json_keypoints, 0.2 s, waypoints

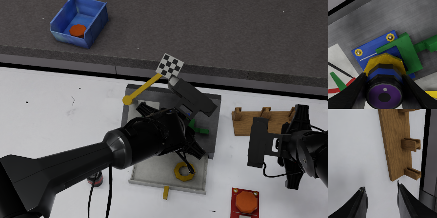R 429 -232 112, 57 1 -82, 82 1 57, 31. L 429 6 105, 57 1 -82, -40 -87 -29, 34. Camera 18 -46 758, 57 10 -81, 18 -98 0
{"right": {"points": [360.7, -233.7, 210.4, 408.5, -232.3, 97.4, 449.9, -231.6, 126.3]}, "left": {"points": [359.7, 4.6, 203.6, 417.7, -17.5, 97.4, 439.4, 29.3, 113.2]}}

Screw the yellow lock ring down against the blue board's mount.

{"right": {"points": [360.6, -233.8, 210.3, 409.0, -232.4, 97.8, 449.6, -231.7, 126.1]}, "left": {"points": [360.5, 3.1, 203.5, 419.1, -16.3, 97.7, 439.7, 26.1, 112.9]}}
